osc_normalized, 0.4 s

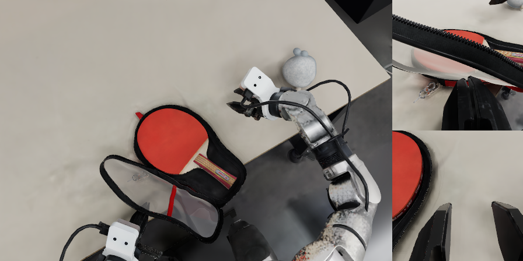R 362 -259 75, 71 37 -59, 45 -89 -2, 30. L 251 27 114, 57 -75 -33, -80 -60 -1, 0. Camera 110 3 844, 29 -18 -94, -54 -84 0

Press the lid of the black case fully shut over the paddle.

[0.000, 0.000, 0.000, 0.000, 0.000, 0.000, 0.28, 0.198, -0.428, 0.109, 0.000, 0.003, -0.005, 1.00]
